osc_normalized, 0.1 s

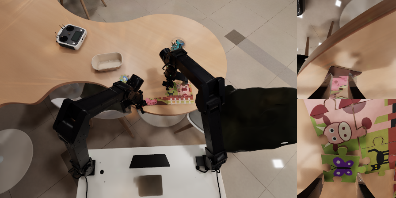R 437 -131 23, -2 1 -100, -95 30 2, 45. L 327 22 15, 11 -33 -94, 95 32 0, 23. Camera 11 -4 805, 39 -1 -92, -4 -100 -1

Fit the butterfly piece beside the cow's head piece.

[-0.012, 0.001, -0.009, -0.001, -0.002, 0.103, 0.12, 0.000, 0.000, 0.000, 0.000, 0.000, 0.000, 0.49]
